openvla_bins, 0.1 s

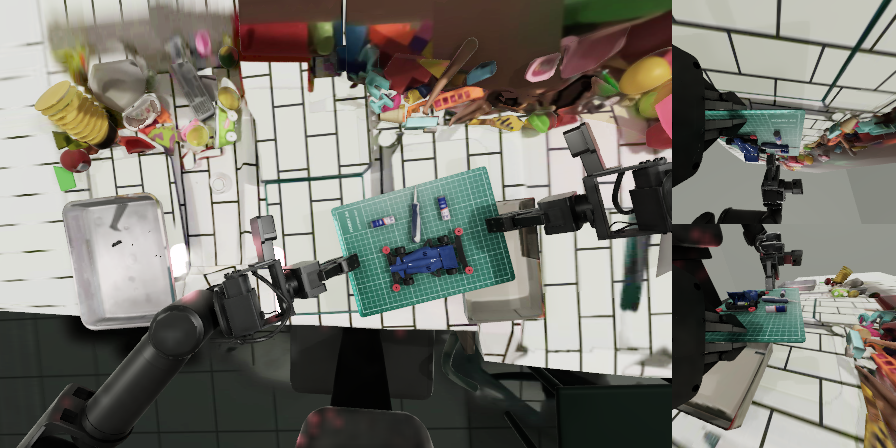R 299 -1 573, -67 18 72, 69 -21 70, 16. L 25 74 598, 83 -24 51, 49 -12 -86, 14. Camera 684, -8 4 -100

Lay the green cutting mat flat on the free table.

116 124 129 128 128 126 2 117 127 129 128 128 125 0
